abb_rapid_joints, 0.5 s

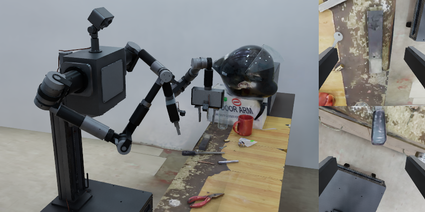R joints 146 -110 -109 -89 5 132 10, 520 -38 131, 24 10 -97, 37 -93 -1, 61. L joints -151 -105 137 -71 -39 120 29, 630 75 151, 0 0 -100, -100 -1 0, 61. Torso joints 492. Base. Camera 1026 -1622 857, -33 88 -34, 93 36 0
T_ROB_R: MoveAbsJ [146.2,-110.1,-109.1,-88.6,5.4,131.9,10.1], vmax, fine, tool0;
T_ROB_R: g_MoveTo 61.2;
T_ROB_L: MoveAbsJ [-150.6,-105.4,137.1,-70.6,-38.9,119.7,29.2], vmax, fine, tool0;
T_ROB_L: g_MoveTo 61.2;
Set_torso [492.1];
Set_base [0.0,0.0,0.0];

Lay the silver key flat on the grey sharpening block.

T_ROB_R: g_MoveTo 60.0;
T_ROB_L: g_MoveTo 59.7;
Set_base [24.2,0.0,0.0];
